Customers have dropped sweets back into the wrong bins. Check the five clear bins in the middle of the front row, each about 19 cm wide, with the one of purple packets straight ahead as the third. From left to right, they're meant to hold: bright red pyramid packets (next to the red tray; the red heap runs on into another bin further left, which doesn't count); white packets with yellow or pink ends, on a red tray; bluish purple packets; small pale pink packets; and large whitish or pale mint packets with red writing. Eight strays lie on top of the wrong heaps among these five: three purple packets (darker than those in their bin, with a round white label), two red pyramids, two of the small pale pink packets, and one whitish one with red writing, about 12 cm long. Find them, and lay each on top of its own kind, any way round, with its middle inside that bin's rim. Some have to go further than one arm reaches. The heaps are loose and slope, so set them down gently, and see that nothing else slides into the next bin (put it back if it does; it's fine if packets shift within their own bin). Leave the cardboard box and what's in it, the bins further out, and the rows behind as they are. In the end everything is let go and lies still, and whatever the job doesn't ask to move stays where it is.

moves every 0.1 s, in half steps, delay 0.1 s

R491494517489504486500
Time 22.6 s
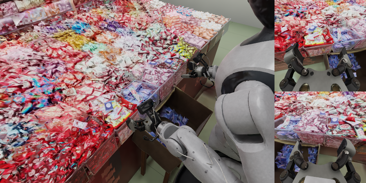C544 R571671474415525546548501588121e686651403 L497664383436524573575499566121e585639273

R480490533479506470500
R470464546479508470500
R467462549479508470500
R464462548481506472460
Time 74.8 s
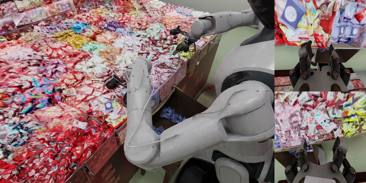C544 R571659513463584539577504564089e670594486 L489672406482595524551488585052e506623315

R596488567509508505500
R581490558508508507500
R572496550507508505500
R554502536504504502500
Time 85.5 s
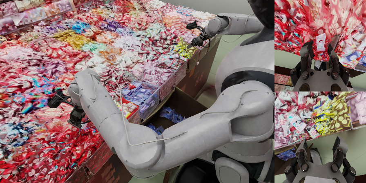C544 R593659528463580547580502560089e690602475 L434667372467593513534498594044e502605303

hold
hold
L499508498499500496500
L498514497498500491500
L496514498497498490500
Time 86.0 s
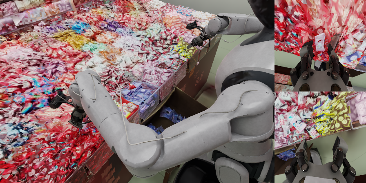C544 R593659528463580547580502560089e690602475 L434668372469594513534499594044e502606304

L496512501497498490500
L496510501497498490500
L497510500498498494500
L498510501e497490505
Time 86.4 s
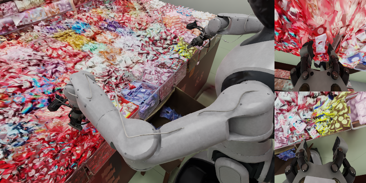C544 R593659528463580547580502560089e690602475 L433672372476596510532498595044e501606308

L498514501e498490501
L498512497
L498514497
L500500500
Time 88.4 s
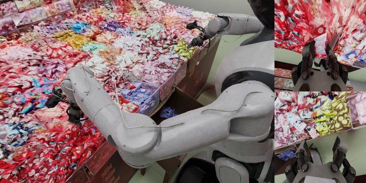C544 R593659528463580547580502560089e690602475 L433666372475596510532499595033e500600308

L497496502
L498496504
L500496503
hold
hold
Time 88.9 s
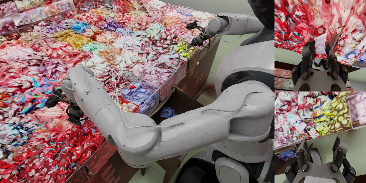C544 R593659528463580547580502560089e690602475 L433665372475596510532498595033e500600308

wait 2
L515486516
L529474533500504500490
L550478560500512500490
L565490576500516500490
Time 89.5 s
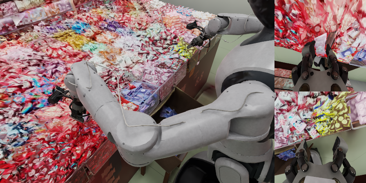C544 R593659528463580547580502560089e690602475 L438662378475596511534498594033e499599310

L578502589500520500490
L579506591500520500490
L583510592499520498490
L583510592497520500490e494492553
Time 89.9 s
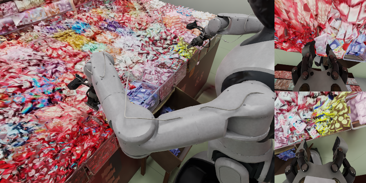C544 R593659528463580547580502560089e690602475 L454663396477596514547498588032e498600317

L581508594498520501490e496490559
L580506592498520501490
L581508594500520500490
L581510594500520500490
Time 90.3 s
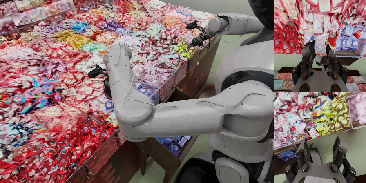C544 R593659528463580547580502560089e690602475 L468664413479596516557498582032e498599328

L580510592500518500490
L580510592500518500490
L580508592500518500490
L580508592500518500490
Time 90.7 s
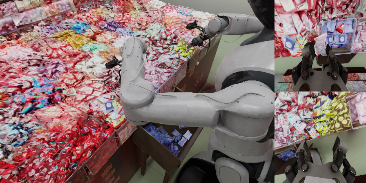C544 R593659528463580547580502560089e690602475 L485666432482596519567498574032e501601343

L581508594500520500490e534492588
L581510594500520500490e542490589
L577508592498518501490
L579510591498518501490
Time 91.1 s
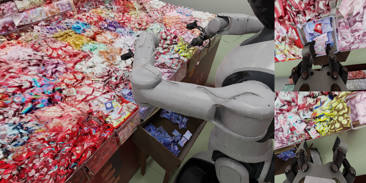C544 R593659528463580547580502560089e690602475 L501668451485597521577498564032e508600360

L577510587500518500490
L573512583500516500490
L560516570500510500490
L551522559
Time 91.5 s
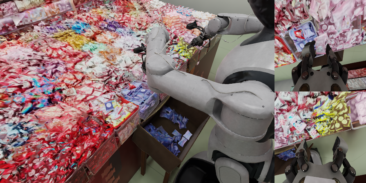C544 R593659528463580547580502560089e690602475 L518670470488596523585498553032e523601378

L534530540
L525534526
L510522510
L504510502
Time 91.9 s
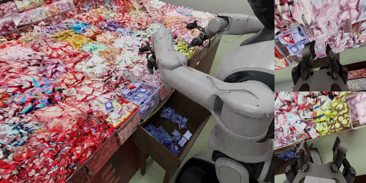C544 R593659528463580547580502560089e690602475 L523674476488596523585498553032e532602385

L499504498
hold
hold
hold
hold
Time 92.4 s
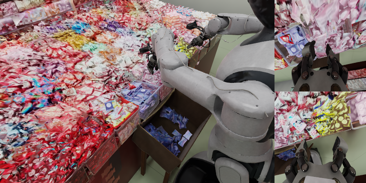C544 R593659528463580547580502560089e690602475 L524675476488597523585498553032e533603385

L499508498
L499512498
L499516498
L499516498
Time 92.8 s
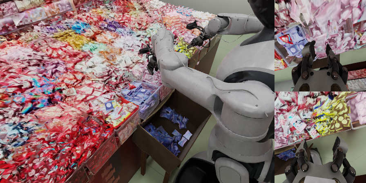C544 R593659528463580547580502560089e690602475 L523677476488597523585498553032e534604385

L502516499
L502516499
L502516499498502501490
L502516499
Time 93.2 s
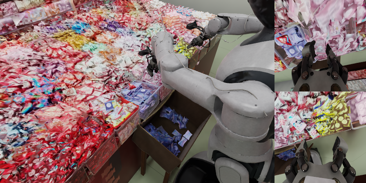C544 R593659528463580547580502560089e690602475 L523680476488597523585498553032e534605385

L502516499
L500500500
L500500500
hold
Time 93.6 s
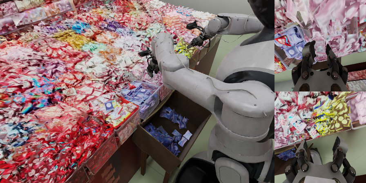C544 R593659528463580547580502560089e690602475 L523681476487597523585499553032e535606386

hold
L500498500500500500514
L500494500500500500514
L500496500500500500512
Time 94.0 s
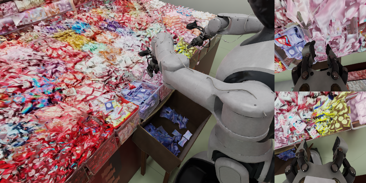C544 R593659528463580547580502560089e690602475 L523681476487597523585499553043e535606386

L500496500
hold
hold
hold
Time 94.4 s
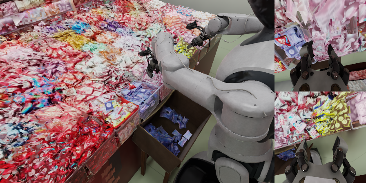C544 R593659528463580547580502560089e690602475 L523680476487597523585499553045e535605385

hold
L500478500
L500460500
L479450489501510502500
L460452475501520502500
L427478453501530502507
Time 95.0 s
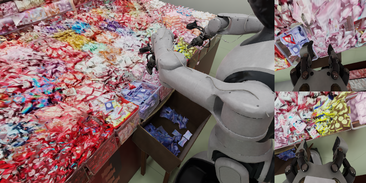C544 R593659528463580547580502560089e690602475 L521673474488597523588499548045e530602382

L412502440500536503507
L403520432498534504505
L414528436500532503500
L428532445498526501500
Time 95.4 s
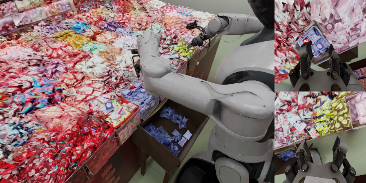C544 R593659528463580547580502560089e690602475 L502674461493596526598501521052e515601370

L438534454498522501500
L461534470500512500500
L471538477
L490524490
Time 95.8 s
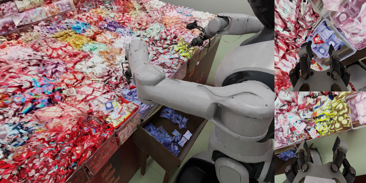C544 R593659528463580547580502560089e690602475 L493679455495596526599502512052e511603364

L496512495
hold
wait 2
L501506502512498506500
L501512502526496513500
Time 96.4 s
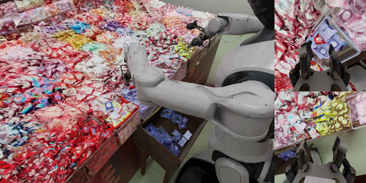C544 R593659528463580547580502560089e690602475 L492681455493595530599503513052e509605360

L505516493530498515500
L508518491528498513500
L508518494515500506500
L506520495
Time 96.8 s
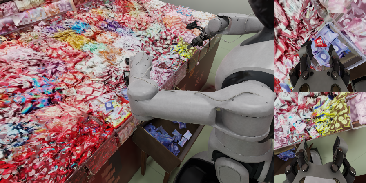C544 R593659528463580547580502560089e690602475 L492684455484588546598509516052e505608351

L500514500
L499516498
L499518498
L500518500
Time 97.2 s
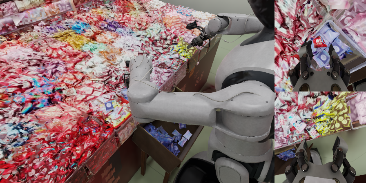C544 R593659528463580547580502560089e690602475 L492687454484587546598509516052e505610350

L500516500
L502516499
L500516500
L500516500
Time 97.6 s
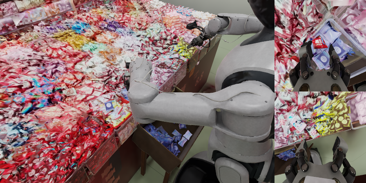C544 R593659528463580547580502560089e690602475 L492690454484587546598509516052e506611350

L500512500
L500510497
L500500500
hold
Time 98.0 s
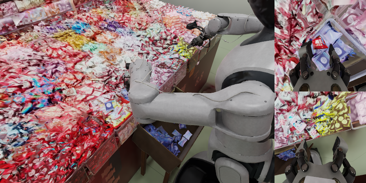C544 R593659528463580547580502560089e690602475 L492691455484587546598509516052e506612351

hold
hold
hold
L500500500500500500460
L500500500500500500460
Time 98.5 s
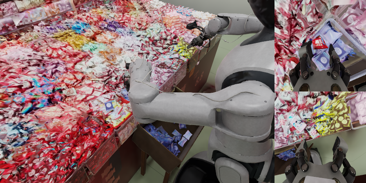C544 R593659528463580547580502560089e690602475 L492691455484587546598509516050e506612351

L500500500500500500460
L500500500500500500460
L500500500500500500460
hold
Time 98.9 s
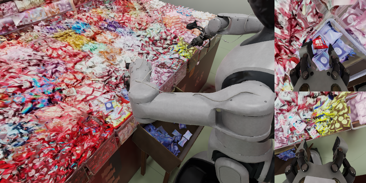C544 R593659528463580547580502560089e690602475 L492691455484587546598509516048e506611351

L502490499
L503478500
L504460502
L504448505
L499464506
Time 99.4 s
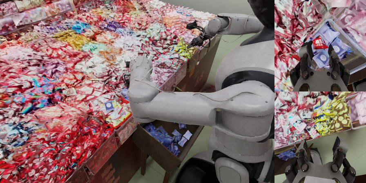C544 R593659528463580547580502560089e690602475 L493686454485588545598509516048e505610350

L498484504
hold
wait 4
L493472495503498500490
L490446487503496500490
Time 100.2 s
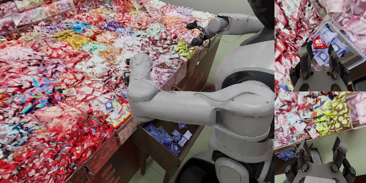C544 R593659528463580547580502560089e690602475 L493682454484587546598509516048e504607348

L472432464503488500490
L457434442503484500490
L438450419504482502490
L434462410504480502490
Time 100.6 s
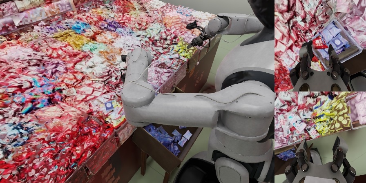C544 R593659528463580547580502560089e690602475 L484669443479586546596509527048e500603337

L432474401503478500490e491504405
L432478401503478500490e498508407
L432486398503478500490
L431486399503480500490
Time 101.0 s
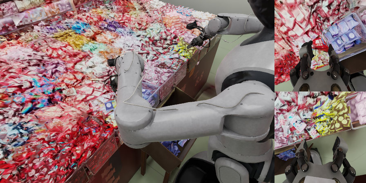C544 R593659528463580547580502560089e690602475 L470665423472585544591509542048e499601319

L431484399504480502490
L431484399504478502490
L432486398503478500490
L431484399503478500490e522502431
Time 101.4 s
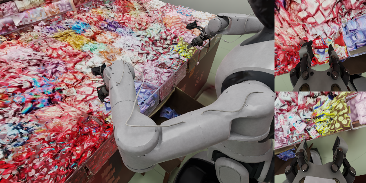C544 R593659528463580547580502560089e690602475 L456661402464584541583508555048e501600303

L431484399503480500490e524504437
L431488399503478500490
L432498401503478500490
L437506407503480500490
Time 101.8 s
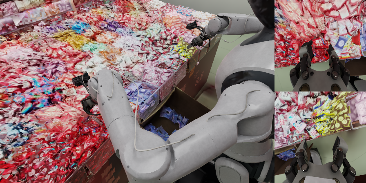C544 R593659528463580547580502560089e690602475 L442658383458583538574507567048e506599292

L451526424500486500490
L461542441500494500490
L480550465
L490552477
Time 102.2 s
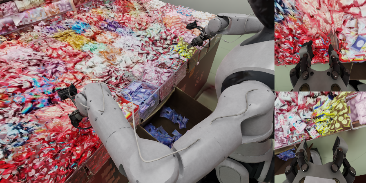C544 R593659528463580547580502560089e690602475 L433664371455582536570507571048e508599287

L501532494
L503516498
hold
hold
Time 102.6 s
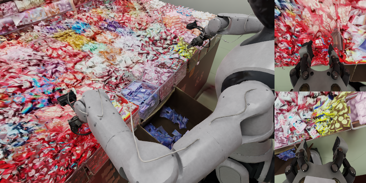C544 R593659528463580547580502560089e690602475 L433668370456582535570507571048e508599287

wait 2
L500508500
L500512500
L500516500
L500516500
L502518499
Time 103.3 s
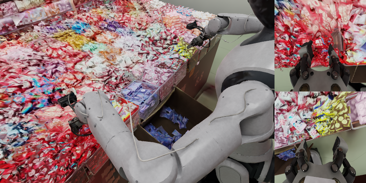C544 R593659528463580547580502560089e690602475 L433670370456582536570507571048e508600287

L502518499
L500516500
L500516500
L500500500
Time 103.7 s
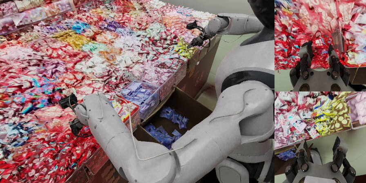C544 R593659528463580547580502560089e690602475 L433672371455582536570507571048e508601288

L500500500500500500490
hold
hold
L502498499500500500514
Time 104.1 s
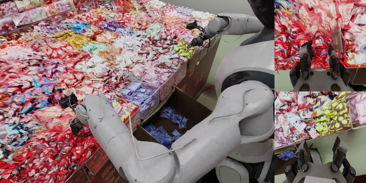C544 R593659528463580547580502560089e690602475 L433672371455582536570507571048e508601288

L502494499500500500510
L500496500500500500508
L498496501
L498496501
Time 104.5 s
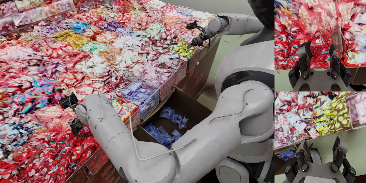C544 R593659528463580547580502560089e690602475 L433672371456582536570507571057e508601288

L498496501
L498496501
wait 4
L501482502
L501464502
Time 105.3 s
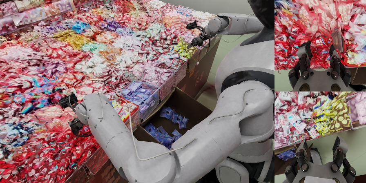C544 R593659528463580547580502560089e690602475 L433671371456582536570507571057e508600288

L505442509499504498500
L511432514498508497500
L536454546494522492500
L559484568487532487500
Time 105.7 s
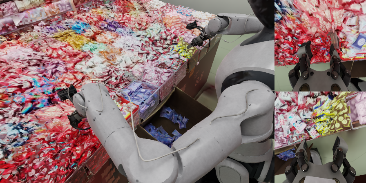C544 R593659528463580547580502560089e690602475 L437660375462585537575506565057e507599290

L570510582485536484500
L568518579486536486500
L564524574486534486500e478524566
L561524571486534486500e480524572
